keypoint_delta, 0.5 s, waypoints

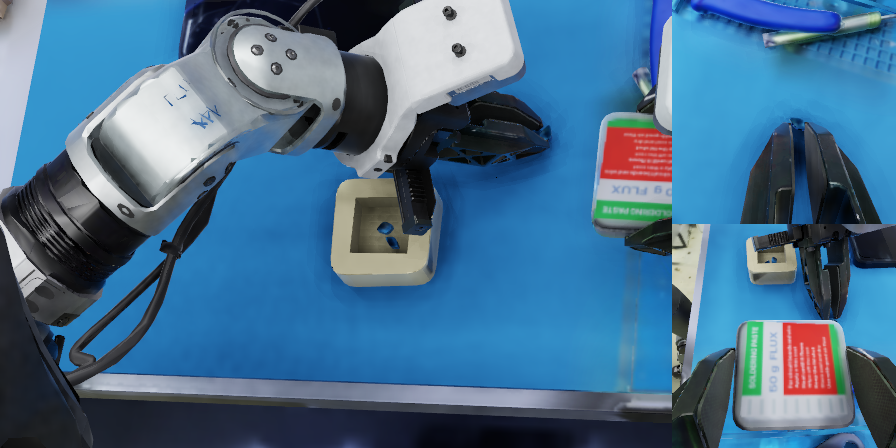R -25 629 266, -80 58 14, 17 0 98, 60. L -92 694 323, 67 73 9, 16 -2 -99, 7. Camera 708, -25 90 37, 96 27 0

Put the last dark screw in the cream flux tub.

R500500500507500540493500461 L433462461504494509507493494
